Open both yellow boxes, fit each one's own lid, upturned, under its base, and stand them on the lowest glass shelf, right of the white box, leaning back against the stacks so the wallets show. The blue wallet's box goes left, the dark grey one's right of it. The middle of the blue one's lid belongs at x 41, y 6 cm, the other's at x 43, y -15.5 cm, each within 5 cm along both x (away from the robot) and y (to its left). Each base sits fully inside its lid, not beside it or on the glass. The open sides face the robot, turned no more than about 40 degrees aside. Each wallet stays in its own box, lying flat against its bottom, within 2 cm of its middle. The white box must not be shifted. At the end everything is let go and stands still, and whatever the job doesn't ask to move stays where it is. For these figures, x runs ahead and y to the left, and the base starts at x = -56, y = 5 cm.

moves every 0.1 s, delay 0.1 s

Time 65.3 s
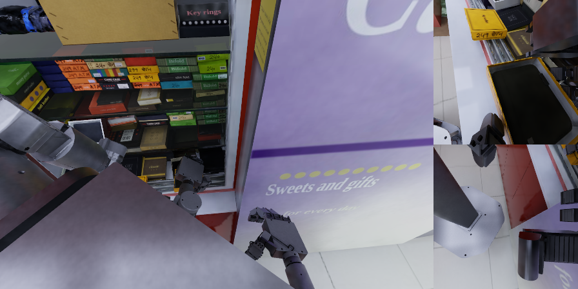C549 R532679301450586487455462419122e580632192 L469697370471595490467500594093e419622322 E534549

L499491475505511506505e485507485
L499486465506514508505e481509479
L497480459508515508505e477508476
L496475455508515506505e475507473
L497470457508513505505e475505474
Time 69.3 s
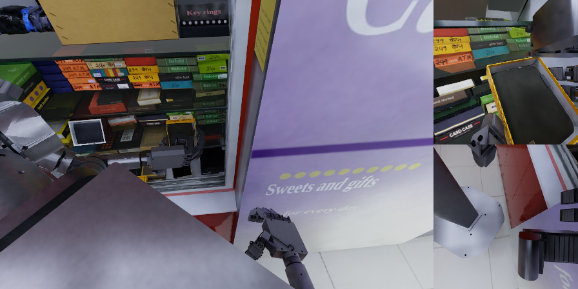C549 R532679301450586487455462419122e580632192 L464642383482510598595476520093e366579336 E534549

L499500519501500499505e503503502
L499500526502500499505e504504502
L498500529502500499505e504506502
L498501530501501499505e504505503
L497502528500501500505e505504503
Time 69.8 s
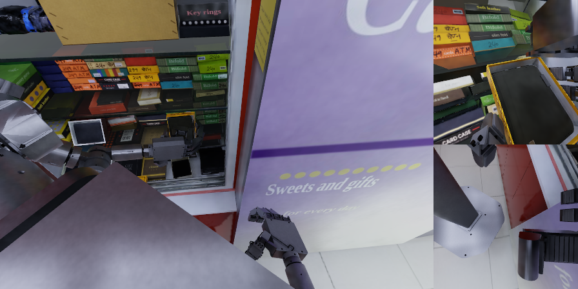C549 R532679301450586487455462419122e580632192 L463643395482510598595475520092e368581337 E534549

L498501524501501501505e504503503
L497502519500500502505e503503502
L498501512500500501505e502502501
L499500504501500500505e501501501
L500501500500500500505
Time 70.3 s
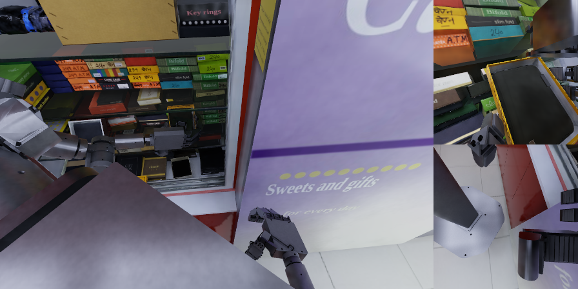C549 R532679301450586487455462419122e580632192 L461644405482508598595476520092e369582338 E534549

L501500500500500500505
L500500500500500500505
L500501500500500500505
L500500500500500500505
L500500500500500500505
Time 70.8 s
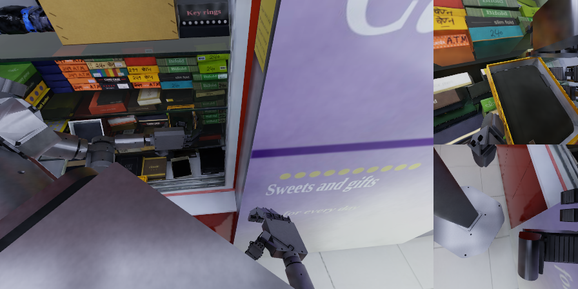C549 R532679301450586487455462419122e580632192 L462643405482509598595476520092e370582338 E534549

L500502501500500500505
L500503503500500500505
L500503503501500500505
L500503502501500500505
L500503502500500500505
L500502501500500500505
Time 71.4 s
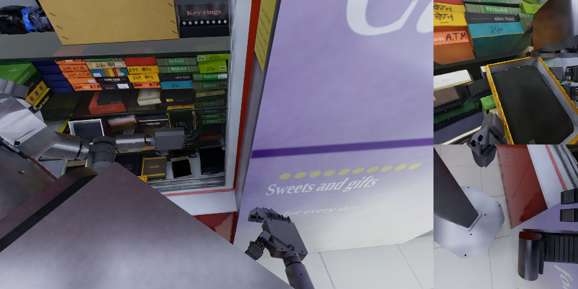C549 R532679301450586487455462419122e580632192 L461645406482509598595476520092e370584338 E534549

L500502501500500500505
L500502502500500500505
L500502502500500500505
L500502501500500500505
L500502501500500500505
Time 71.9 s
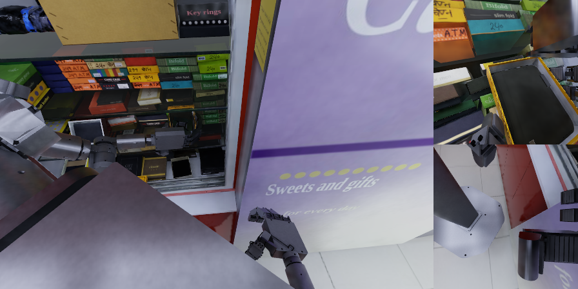C549 R532679301450586487455462419122e580632192 L461646407481509598595476520092e371584338 E534549

L500502502500500500505
L500502502500500500505
L500502501500500500505
L500502501500500500505
L500502501500500500505
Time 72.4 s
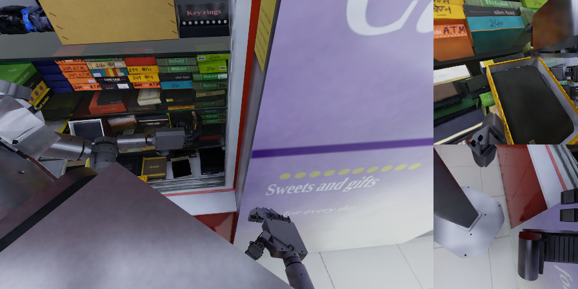C549 R532679301450586487455462419122e580632192 L461647408481510598595476521092e371585338 E534549

L500501501500500500505
L501500500501500500505
L501500500501500500505
L500501500500500500505
L500501500500500500505
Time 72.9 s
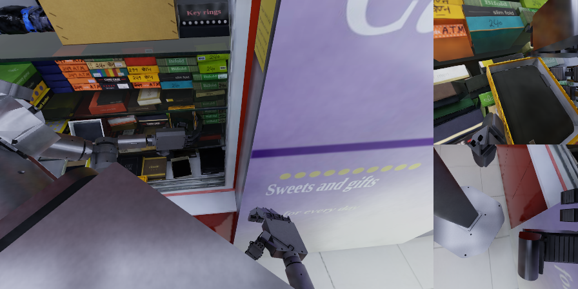C549 R532679301450586487455462419122e580632192 L461647408481509598595476520092e372586338 E534549

L500501500500500500505
L500500500500500500505
L500500500500500500505
L499501500500500500505
L500501500500500500540
L500500500500500500540
L500500500500500500518
L500500500500500500507
hold
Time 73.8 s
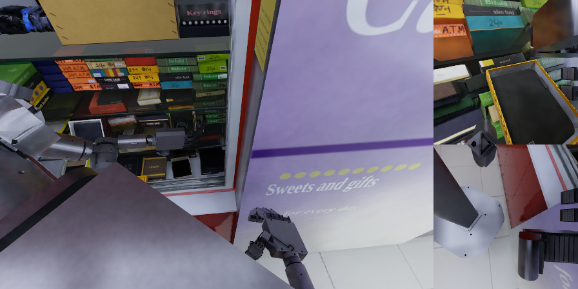C549 R532679301450586487455462419122e580632192 L461647408481509598595476520121e372586338 E534549

hold
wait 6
L501500497e500501500
L502500490500500499500e498501497
L502500481501500499500e495501495
L502500473501499499500e493500493
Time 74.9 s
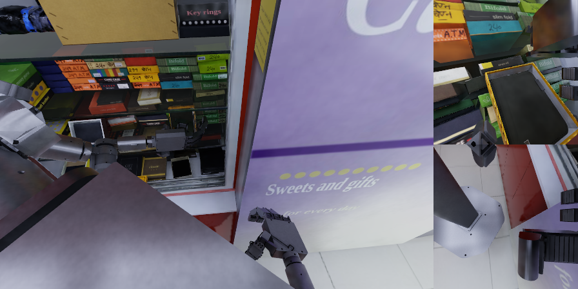C549 R532679301450586487455462419122e580632192 L462646405482508598595475519121e371586338 E534549

L502500467e492499492
L503501463e491499492
L502502464e492498492
L502502466498500501500e493498493
L501502473497501501500e494497495
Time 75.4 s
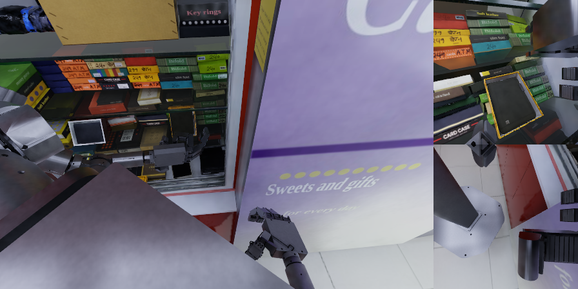C549 R532679301450586487455462419122e580632192 L464645385481507598595474520121e367585334 E534549

L500502483e496498497
L500501493e498500499
hold
hold
hold
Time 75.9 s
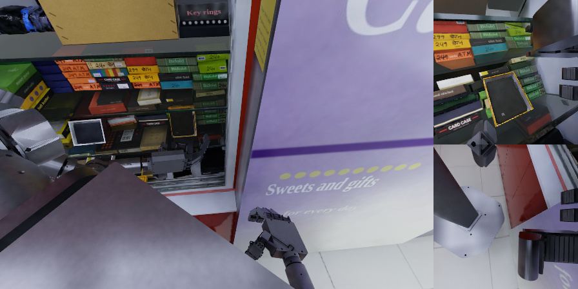C549 R532679301450586487455462419122e580632192 L464646381482509598595475519121e365585332 E534549

hold
L498503499498499499500e500501499
L494510494493495495500e500506496
L487519487486490490500e500512491
L480527481480486486500e499516486
L474533475478483484500e499519482
L468536470476480483500e499520478
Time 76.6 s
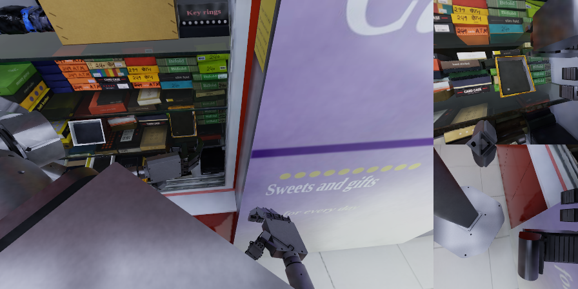C549 R532679301450586487455462419122e580632192 L456656373468540586582466546121e365591327 E534549

L465536466476478482500e499519476
L463535463478478484500e500518476
L464530463481479486500e499515476
L468524467485482488500e500513478
L475517473489486491500e500509483
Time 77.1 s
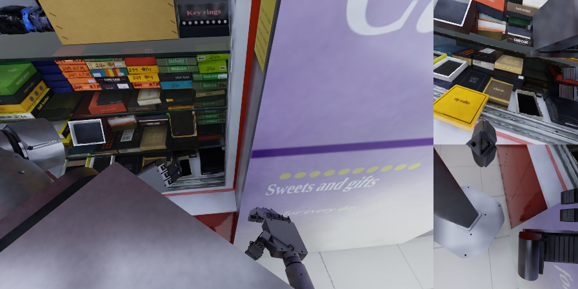C549 R532679301450586487455462419122e580632192 L438674354460578548546472584121e365599316 E534549

L485510483494492496500e500505490
L495504494498497499500e501503497
hold
hold
hold
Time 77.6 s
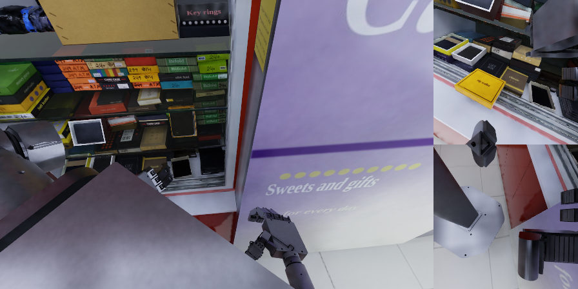C549 R532679301450586487455462419122e580632192 L434676350460582540539476589121e365601312 E534549

hold
L498503501499499499500e500501500
L493509502497496497500e502503499
L486516503495493495500e503505498
L481522505493490493500e504506498
L476526507492487491500e506508498
L473527509492485490500e507509498
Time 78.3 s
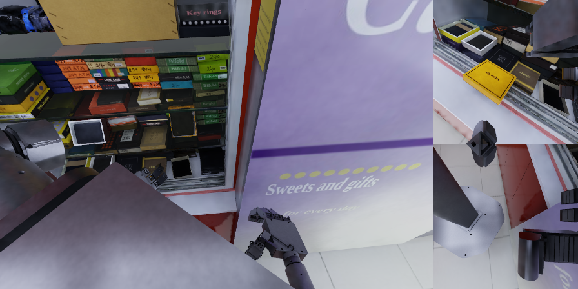C549 R532679301450586487455462419122e580632192 L425686352465590525522483596121e367603311 E534549

L470526510493484488500e507509498
L469522510495483487500e508510497
L469518512497483487500e508510497
L471514512498484486500e508509498
L473510512500486487500e508508499
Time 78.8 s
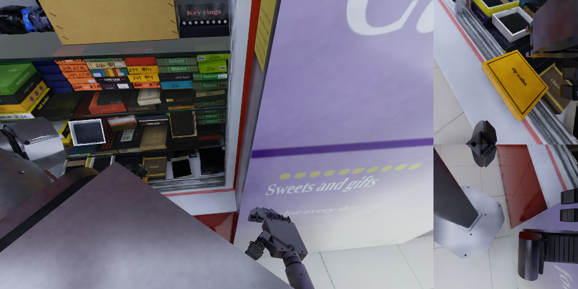C549 R532679301450586487455462419122e580632192 L409697358485599507488491599121e371608310 E534549

L477506511502488488500e508508498
L481503509502490490500e506507498
L486501507502492493500e504504499
L492500505501495496500e503503500
L497500502e501501501
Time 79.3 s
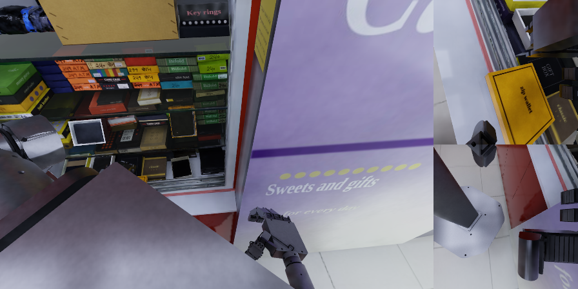C549 R532679301450586487455462419122e580632192 L400699362501600509470492595121e374610310 E534549

hold
hold
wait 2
L499509501495500500500e499497505
L498523503486500499500e495490515
L498523503484500498500e494489517
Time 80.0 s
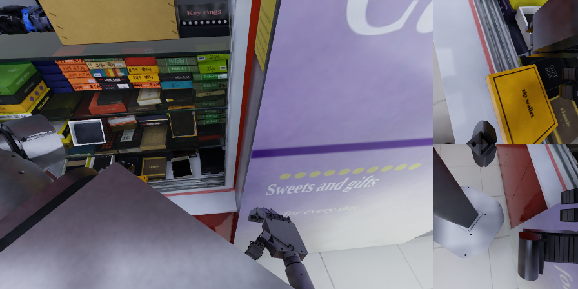C549 R532679301450586487455462419122e580632192 L399701362501600503469498595121e374610311 E534549

L499511501492500499500e497494509
L499502500
hold
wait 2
L500501500500500500492
L500500500500500500492
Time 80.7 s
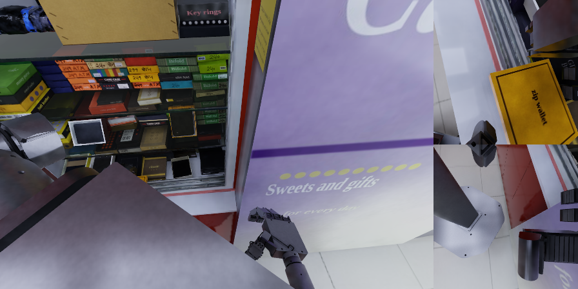C549 R532679301450586487455462419122e580632192 L399706363503600492469509595117e372607315 E534549

L500500500500500500484
L500501500500500500492
L500501500500500500496
L500500500500500501486
hold
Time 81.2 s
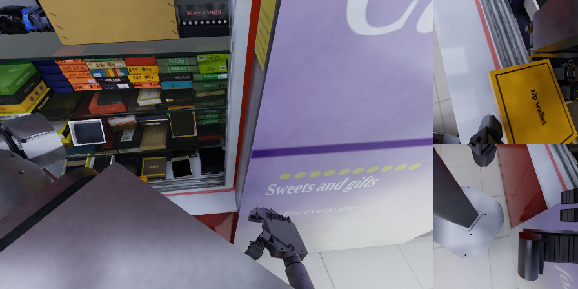C549 R532679301450586487455462419122e580632192 L399706363502600492469508595098e372607315 E534549

hold
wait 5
L500495500
L500488501
L499490501
L500490500
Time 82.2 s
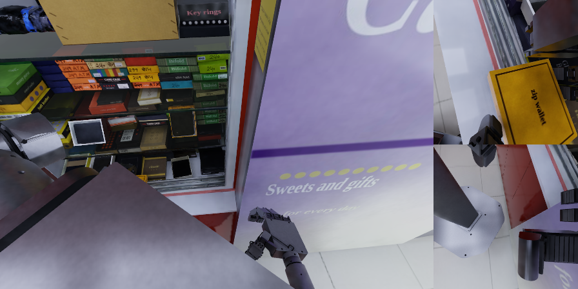C549 R532679301450586487455462419122e580632192 L399702363502600492469508595098e371605317 E534549

L500488500
L499490500
L499496500
hold
hold
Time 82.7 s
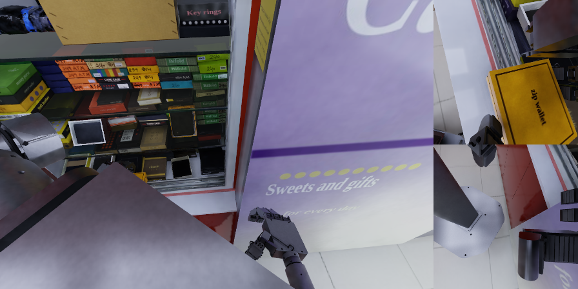C549 R532679301450586487455462419122e580632192 L399698363503600492469508595098e369602318 E534549

hold
L502498490500501500500e499501497
L505491466500502500500e496502490
L507482443e493502482
L505474434e492502478
L501472441500498500500e492501479
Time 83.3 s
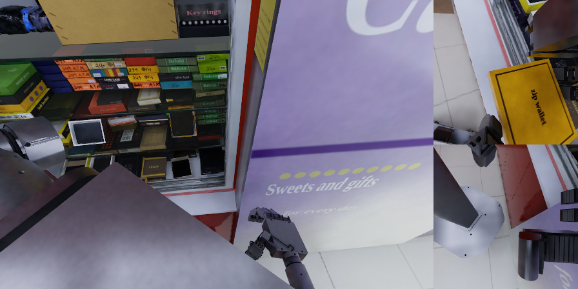C549 R532679301450586487455462419122e580632192 L402691343502600492471508595098e367602313 E534549

L498480462e495500485
L499492485e497500494
L499499498
hold
hold
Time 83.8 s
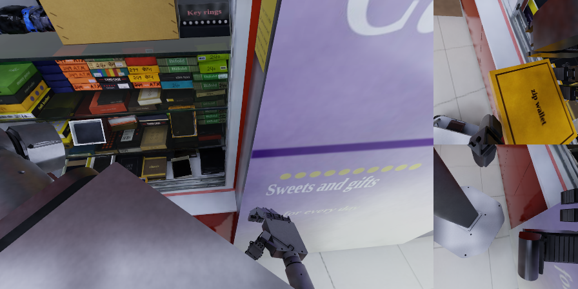C549 R532679301450586487455462419122e580632192 L401686332502600492469508595098e367604308 E534549

hold
L506505497499499499500e503504499
L522515491496499498500e510514495
L544525485493500496500e521524492
L567532479491501494500e533533490
L591532475490503492500e545538490
L611526471489506490500e556538492
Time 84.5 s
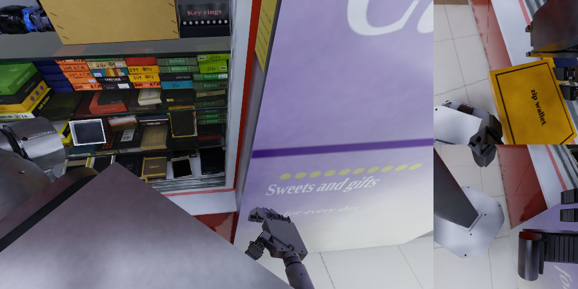C549 R532679301450586487455462419122e580632192 L429699323509597479471523593098e380614305 E534549

L623514471490510489500e563532496
L629499471491512487500e567526498
L621487472493513488500e564517500
L606479474495512489500e559510500
L580478478497510491500e545505500
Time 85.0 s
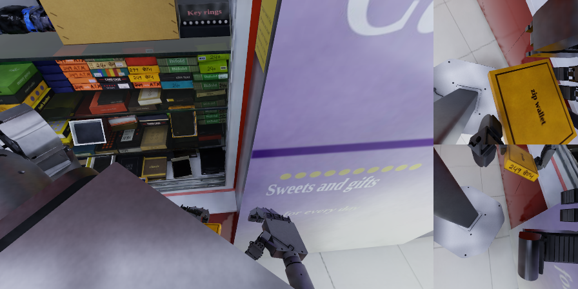C549 R532679301450586487455462419122e580632192 L492698308521589461499540592098e409627303 E534549

L547485487499506495500e527502500
L518494495e511501500
L503499499
hold
hold
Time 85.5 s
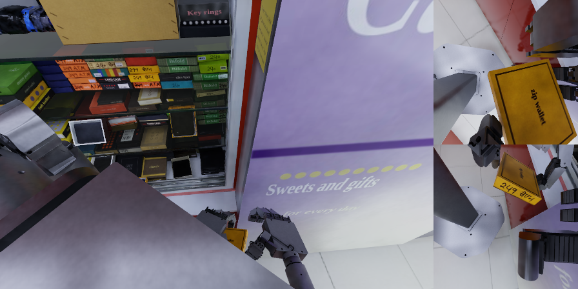C549 R532679301450586487455462419122e579632191 L504694305523588459505541591098e419628303 E534549

hold
R499504500500501500500e496500499
R497512501500502500500e490500498
R495518502501503499500e484499499
R490524499e481499499
R488523497e481498499
R486519495e484498499
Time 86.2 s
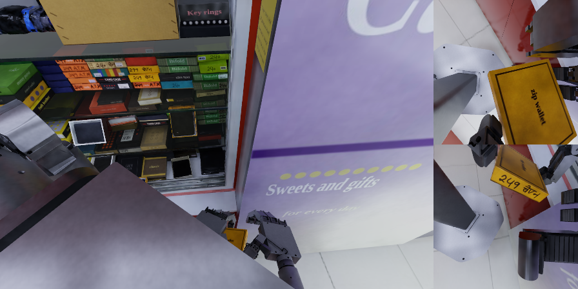C549 R529688301450586490452463421122e574632191 L504694305523588459505541591098e419628303 E534549

R490513496e490499500
R497505499e496500500
hold
hold
hold
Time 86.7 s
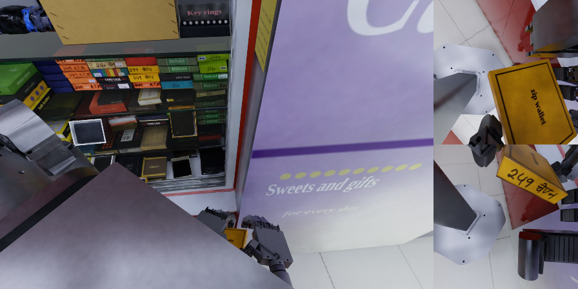C549 R526692300451586489452463421122e570631191 L504694305523588459505541591098e419628303 E534549

hold
R500500500500500501492
R500500500500500501492
R500500500500500500484
R500500500500500500484
R500501500500500500496
R500501500500500500493
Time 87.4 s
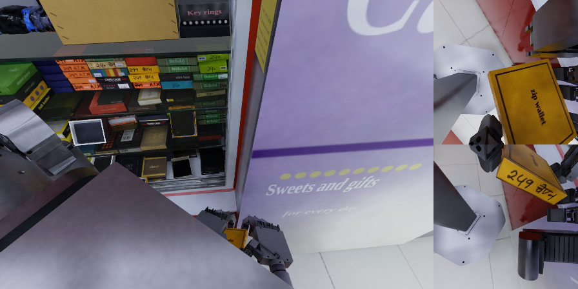C549 R526692300450586490452463421095e570631191 L504694305523588459505541591098e419628303 E534549

hold
R500500500500500500507
R500500500500500500505
R500500500500500500505
R500501500500500500505
R500501500500500500505
R500500500500500500505
R500500500500500500505
R500500500500500500505
R500500500500500500505 L500500500500500500540
R500501500500500500505 L500500500500500500540
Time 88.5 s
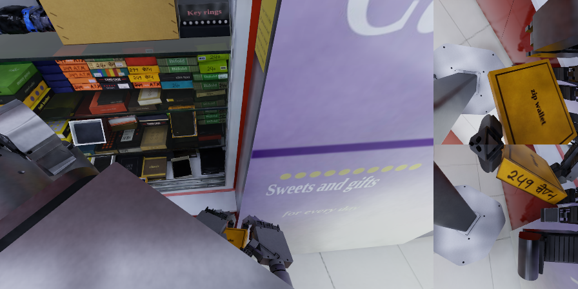C549 R526692300450586490452463421089e570631191 L504694305523589459505540591108e419628303 E534549

R500501500500500500506 L500501500500500500513
hold
R500500500500500500505
R500500500500500500505
R500500500500500500505
R500501500500500500505
R500501500500500500505
R500500500500500500505
R500500500500500500505
R500501500500500500505 L500497502e499500502
L500490505e497499506
L499481509500499499500e495498510
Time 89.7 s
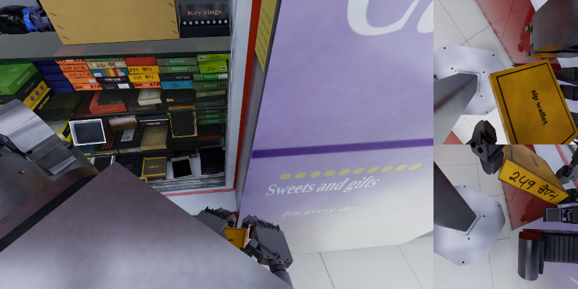C549 R526691300450586490452463420090e570631191 L504692305522588459506541591121e418627305 E534549

L497473514e494497514
L495467516501499499500e493496517
L493464516e493495518
L491462515e492494519
L489462512e492494518
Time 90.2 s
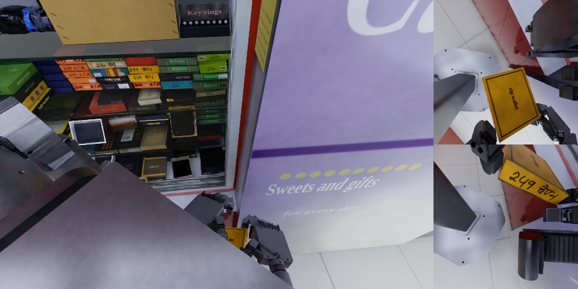C549 R526691300450586490452463420090e570631191 L501674313524589460505540592121e414625313 E534549

L488465510499500500500e492494517
L488472508499501501500e493494514
L491479506e494495511
L495487503e497497506
L498496501e498499503
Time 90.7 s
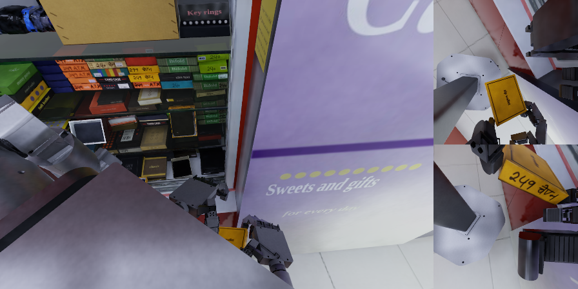C549 R526691300450586490452463420090e570631191 L496660317523588459505541591121e411623320 E534549

hold
hold
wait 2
R501498500499504504500e499500499
R502493499496512513500e496500495
R504487498492522524500e492500491
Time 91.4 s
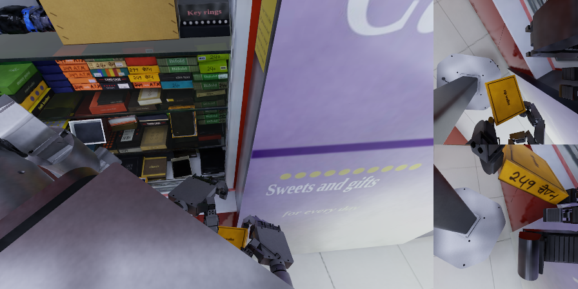C549 R526690300442581492450457425090e569631189 L496660317523588459505541591121e411622320 E534549

R507482496489530535500e489499487
R511479493487536542500e487499484
R513480489485540545500e486498483
R514482485483540546505e485497483
R512484481483538544500e485496482
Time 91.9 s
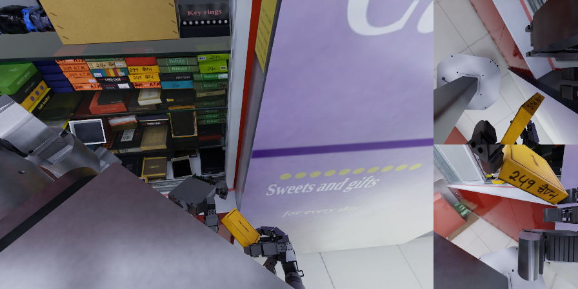C549 R531680297408526529465411470091e563630183 L496660317523588459505541591121e411622320 E534549

R510487478484534540500e486496484
R507490478486527534500e489496486
R504492483489520525500e492497490
R501496489493512514500e495498494
R500499495497504505500e498499498
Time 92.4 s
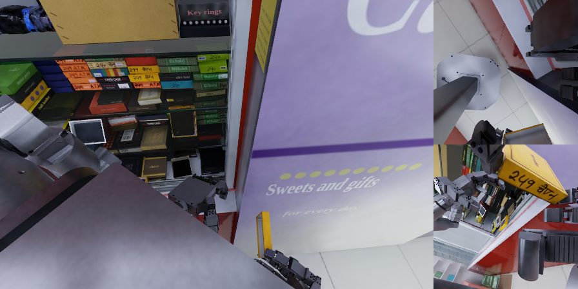C549 R536674287434486574521402500091e557628175 L496660317523588459505541591121e411622320 E534549

hold
hold
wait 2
L503501497497499499500e500501498
L511503489490495495500e502505489
L521505479482490490500e504510476
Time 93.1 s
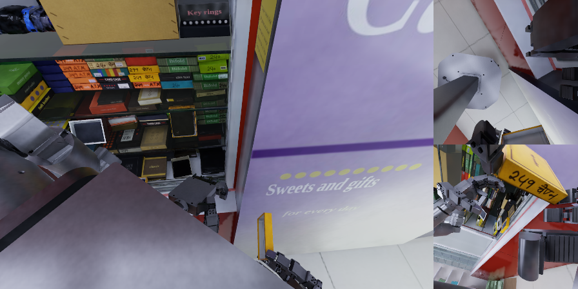C549 R536673286434486574522402501091e557628175 L498660316528585455503546589121e412624316 E534549

L528506471475484486500e506513463
L533505470469478483500e507513454
L534504474466474482500e508511448
L531504481464470482500e508507444
L526506489464466483500e509502444
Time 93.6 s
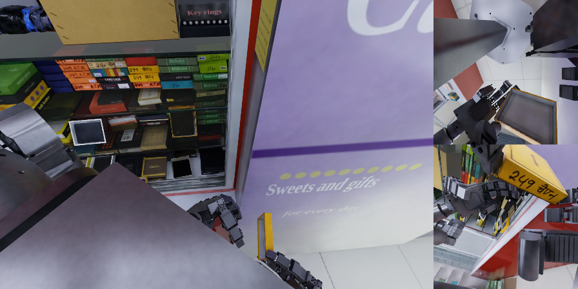C549 R536673286434486574522402501091e557628175 L515662302574534442496588547121e416628294 E534549

L516511497467465486500e509498447
L509513505471466489500e510495453
L502516508476469492500e509493461
L498514506482476494500e507494471
L496509503489486497500e503496484
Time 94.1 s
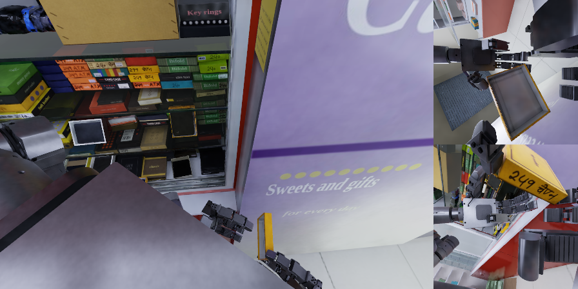C549 R536673286434486574522402501091e557628175 L520668305599496488503600498121e419627273 E534549

L498504500496495500500e502499494
hold
hold
hold
hold
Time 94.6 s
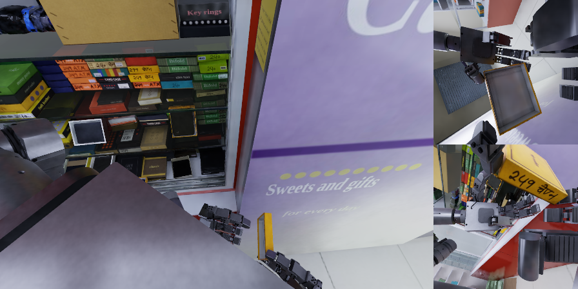C549 R536673286434486574522402501091e557628175 L519669305600496493504600494121e423626269 E534549

L510503500e509500500
L534505499501499499500e531497499
L552501496503499498500e546493499
L543498494e538493499
L520498497e518496500
L504499500
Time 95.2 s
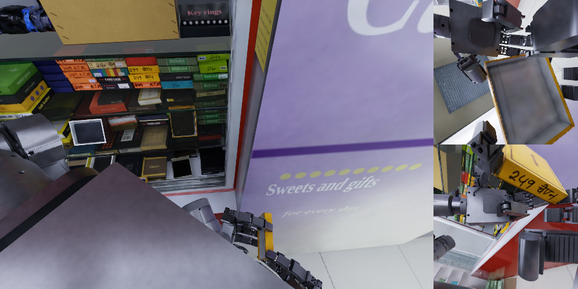C549 R536673286434486574522402501091e557628175 L537670303600494494506600496121e435624268 E534549

hold
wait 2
L500500500500500500492
L500500500500500500492
L500501500500500500484
L500501500500500500492
